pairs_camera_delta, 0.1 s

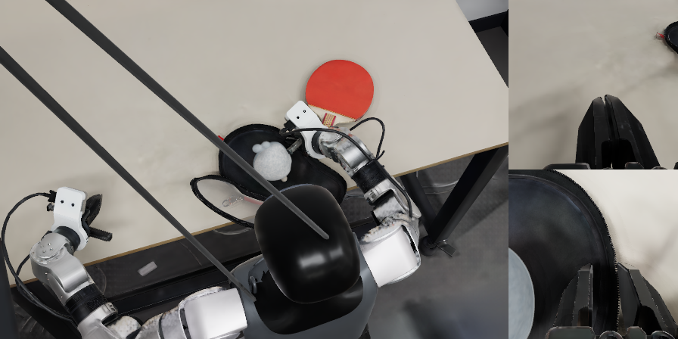R 78 -64 1358, -52 -12 84, 68 -65 33, 16. L -293 55 1191, 29 -56 78, 95 26 -16, 0. Camera 1187, 0 -46 -89

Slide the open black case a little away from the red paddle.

R: position x=+1 y=+4 z=+2 rotation rx=-1.4 ry=+0.5 rz=-0.1 grip=-11 | L: position x=+0 y=+0 z=+0
